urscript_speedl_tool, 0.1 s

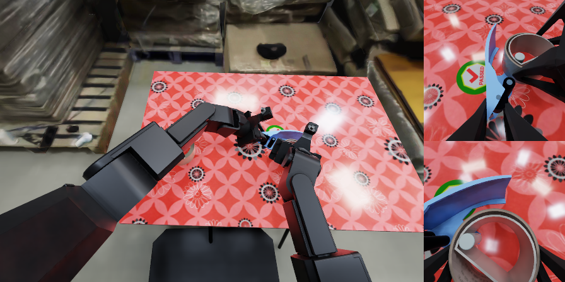R 266 545 264, 28 78 56, 89 1 -45, 83. L 178 532 319, 82 57 4, 4 0 -100, 19. Base. Camera 576, 2 87 49, 100 -2 0

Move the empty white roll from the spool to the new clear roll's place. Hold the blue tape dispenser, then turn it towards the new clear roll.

speedl(in_tool([-0.001, -0.009, -0.008, 0.00, 0.00, 0.00]), a=5) # right
rq_move(148) # right
speedl(in_tool([-0.004, -0.011, -0.010, 0.00, 0.00, 0.00]), a=5) # left
rq_move(255) # left
set_base([0.000, 0.000, 0.00])
